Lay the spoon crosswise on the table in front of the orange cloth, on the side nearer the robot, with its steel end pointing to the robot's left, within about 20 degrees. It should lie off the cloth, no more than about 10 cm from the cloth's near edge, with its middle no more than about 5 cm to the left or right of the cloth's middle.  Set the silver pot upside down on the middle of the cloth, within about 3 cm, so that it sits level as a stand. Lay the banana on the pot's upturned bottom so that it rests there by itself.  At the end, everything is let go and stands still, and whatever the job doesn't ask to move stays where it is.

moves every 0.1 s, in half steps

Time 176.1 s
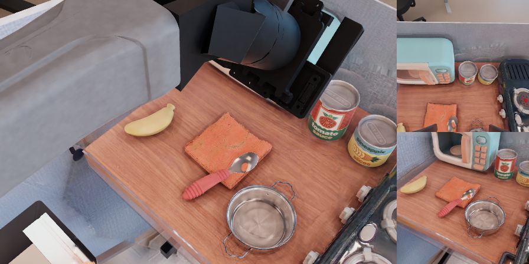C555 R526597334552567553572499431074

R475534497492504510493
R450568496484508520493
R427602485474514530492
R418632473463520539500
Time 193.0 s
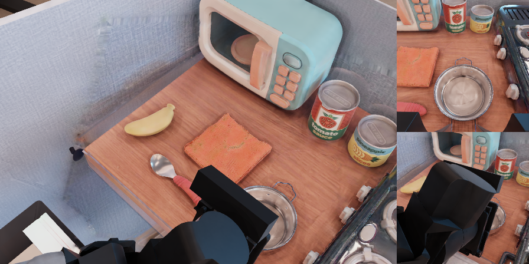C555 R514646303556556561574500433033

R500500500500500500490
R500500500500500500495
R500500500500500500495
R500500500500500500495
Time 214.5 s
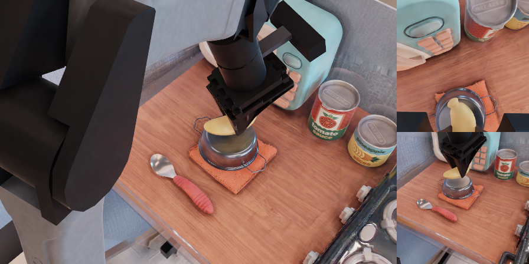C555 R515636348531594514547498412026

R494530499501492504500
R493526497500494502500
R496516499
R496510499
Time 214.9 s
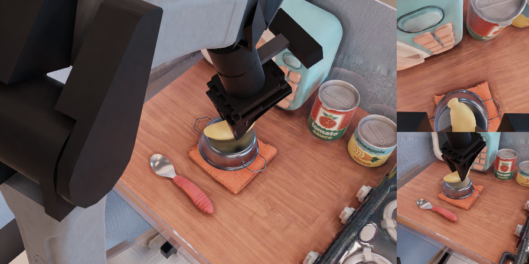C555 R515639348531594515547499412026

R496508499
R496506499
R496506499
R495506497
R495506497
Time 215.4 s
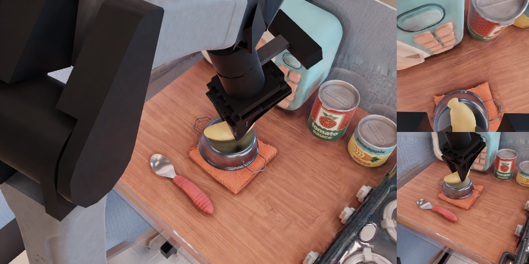C555 R515640348530594515548499412026

R496504499
hold
hold
hold
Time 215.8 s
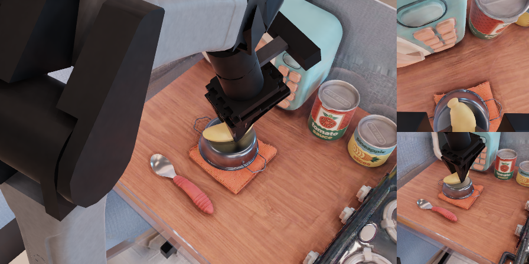C555 R514640348530594516549499413026

hold
R500498500500500500519
R500498500500500500519
R500498500500500500511
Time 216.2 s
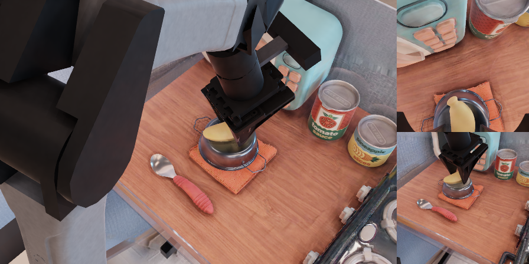C555 R514640348530594516549499413046

hold
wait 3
R502492502
R503484505502500500500
R504470507503500497500
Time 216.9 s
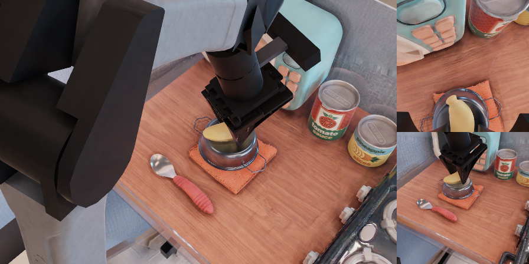C555 R514640347529595514549498413043

R507454513505500497500
R499426515509500494500
R491402514513500493500
R472382494511500494500
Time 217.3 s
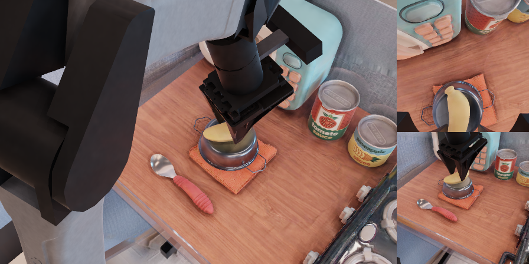C555 R513635346527596512549496413043

R456366485509500496500
R469396497511502494500
R488436513515504493500
R501468514511504494500
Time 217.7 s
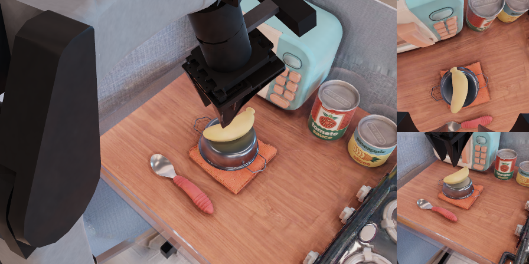C555 R507621343527595513551497414043

R500478510507504494500
R500478508507504494500
R500478508507504494500
R502478508507502494500
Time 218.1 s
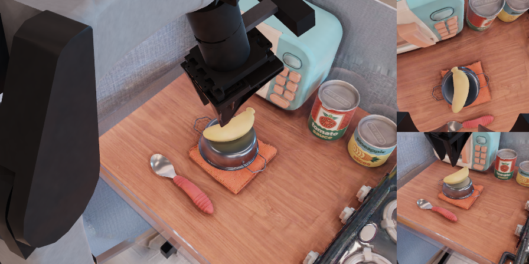C555 R507621343527595514550498413043

R503480505505502495500
R503484503
R502492502
hold
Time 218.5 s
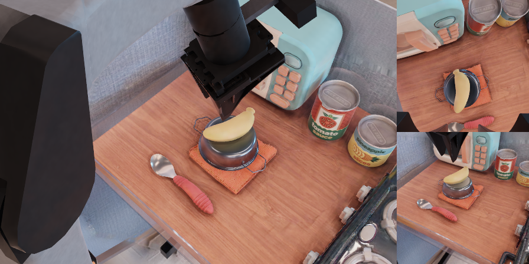C555 R507618344530594516549499413043

hold
hold
hold
hold
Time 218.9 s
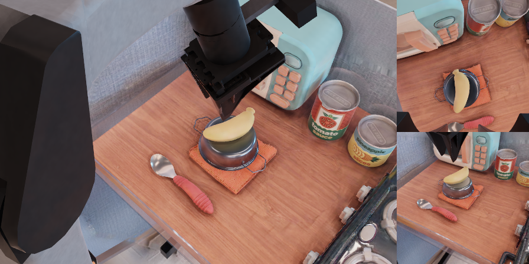C555 R507618344530594515549499413043

hold
hold
hold
hold
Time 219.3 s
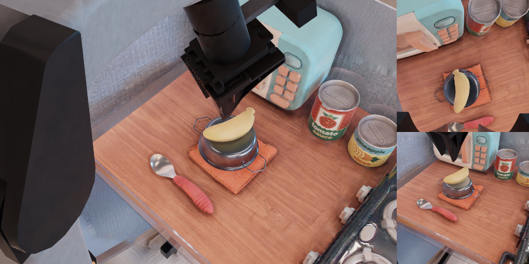C555 R507618344530594516549499413043

hold
hold
hold
hold
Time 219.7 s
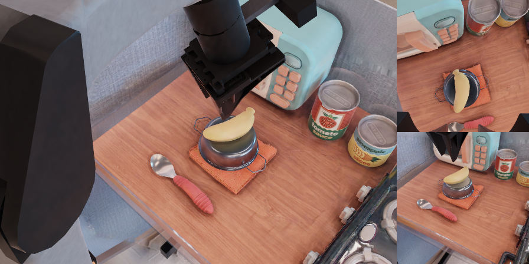C555 R507618344530594516549499413043

done
